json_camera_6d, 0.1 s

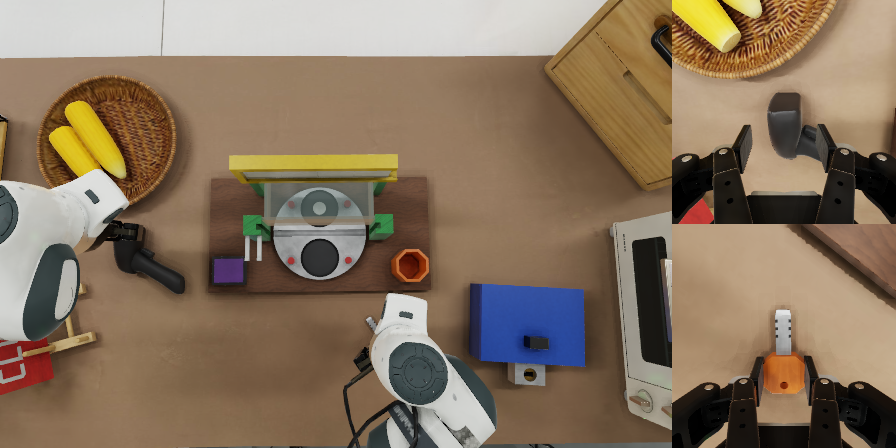R 92 225 843, -1 15 99, 82 -56 9, 36. L -397 12 768, -12 5 99, 99 10 12, 60. Camera 870, -1 -13 -99
{"right": {"position": [0.092, 0.225, 0.843], "rotation": [-0.571, -0.813, 0.118, 0.821, -0.563, 0.093], "gripper": 0.036}, "left": {"position": [-0.397, 0.012, 0.768], "rotation": [0.097, -0.993, 0.066, 0.988, 0.105, 0.115], "gripper": 0.060}}

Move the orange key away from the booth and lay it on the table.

{"right": {"position": [0.082, 0.218, 0.846], "rotation": [-0.556, -0.826, 0.094, 0.831, -0.551, 0.081], "gripper": 0.000}, "left": {"position": [-0.397, 0.012, 0.767], "rotation": [0.097, -0.993, 0.067, 0.988, 0.105, 0.115], "gripper": 0.061}}
